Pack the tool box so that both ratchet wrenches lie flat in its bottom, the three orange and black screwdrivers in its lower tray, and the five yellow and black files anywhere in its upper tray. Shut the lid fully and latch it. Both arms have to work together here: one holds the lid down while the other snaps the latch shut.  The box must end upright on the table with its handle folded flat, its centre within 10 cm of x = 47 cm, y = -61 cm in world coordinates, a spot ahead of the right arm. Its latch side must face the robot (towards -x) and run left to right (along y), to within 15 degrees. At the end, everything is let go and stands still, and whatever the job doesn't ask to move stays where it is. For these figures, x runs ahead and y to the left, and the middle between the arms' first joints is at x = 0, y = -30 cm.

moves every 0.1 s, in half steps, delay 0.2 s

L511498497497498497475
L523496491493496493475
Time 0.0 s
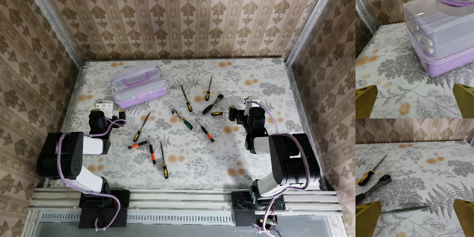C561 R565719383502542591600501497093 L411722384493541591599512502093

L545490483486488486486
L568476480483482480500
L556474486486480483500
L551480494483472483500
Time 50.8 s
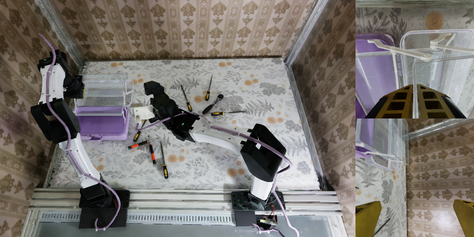C561 R463678373446530578504408538092 L381709397501599517502483599002

R619516482469534509500 L506498523507500499498
R620518481469534509500 L506498523507500499498
R620520481469536512500 L506498523507500499498
R616522479470534510500 L506498523507500499498
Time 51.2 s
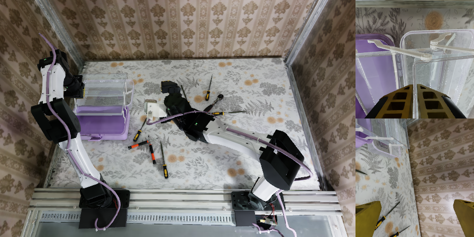C561 R477677372454537581516414548092 L381709397500599517502483599002

R617522478470536510500 L506498523507500499498
R617522475470536510500 L504498521507502499498
R612524475472534509500 L504500518507502499498
R616524474470534510500 L502500516507502499498
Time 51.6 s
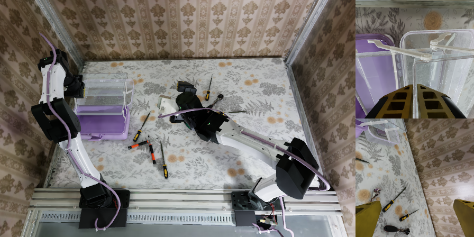C561 R491678371462543582529421555092 L381709398500599517501483598002

R617526472469536512500 L503500514507502499498
R607528471472532511500 L503498514507502499498
R606530467470532513500 L503500514507502499498
R606532464469530514500 L503500514507502499498
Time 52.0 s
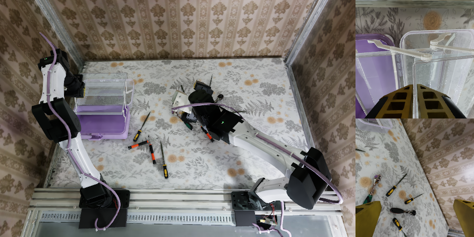C561 R505678370472549583543430556092 L381709398500598517501483598002

R597532464470528513500 L502500516507502499498
R597532461472528514500 L502500516507502499498
R597532458470528516500 L503500514507502499498
R587534460472526514500 L503500514507502499498
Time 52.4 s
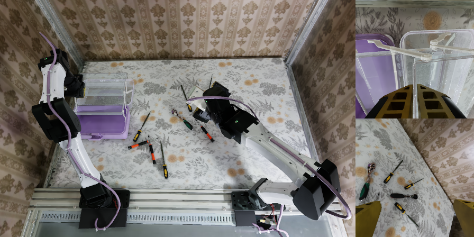C561 R519678369481554582557439554092 L381709398500598517501483598002

R589532458470528516500 L503500514507502499498
R590534454470528519500 L503500514507502499498
R582534457472526517500 L503500514507502499498
R585532454473526519500 L503500514507502499498
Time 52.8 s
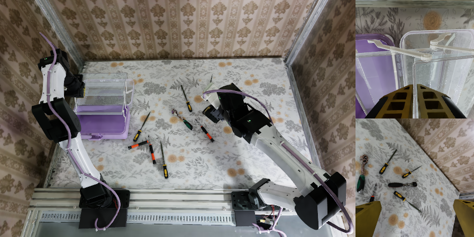C561 R532679368487560579570449550092 L381709398500598517501483598002

R583534453470528521500 L503500514507502499498
R573532454473524519500 L503500514507502499498
R573532451472526520500 L503500514507500499498
R573526451475526523500 L503500514507502499498
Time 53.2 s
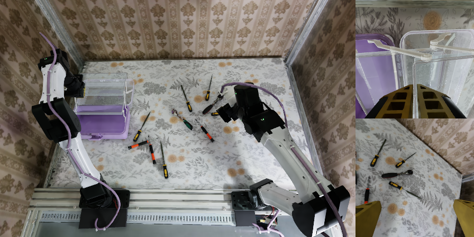C561 R546680367494565576581459541092 L381709398500598517501483598002

R565522454476524521500 L501500513507502499498
R565516454479526524500 L501500513507500499498
R565512454480526526500 L503500514507500499498
R556506457483522523500 L501500513507502499498
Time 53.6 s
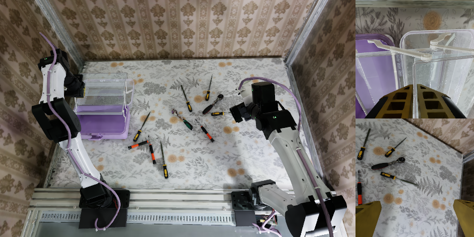C561 R559683364500571570590470531092 L381709398500598517501483598002

R558500459485524524500 L501500513507502499498
R551500460485522527500 L501500513507500499498
R549502462485522524500 L501500513507500499498
R538508464483520523500 L501500513507502499498
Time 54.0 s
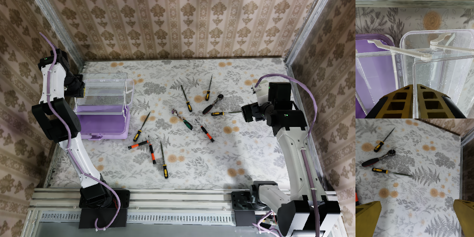C561 R571684362503575566596480519092 L381709398500598517501483598002

R525514466483514523500 L501500513507502499498
R521512467485514521500 L501500513507502499498
R517510469487512518500 L501500513507502499498
R508508472489510517500 L501500513506502500498
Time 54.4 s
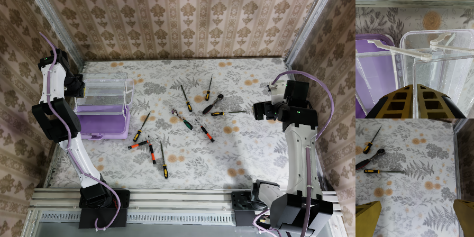C561 R580684360505578563599488507092 L381709398500598517501483598002

R504508473489508514500 L501500513507502499498
R503506475489506514500 L501500513506502500498
R503506475489506514500 L501500513506502500498
R504506473489508514500 L501500513506502500498
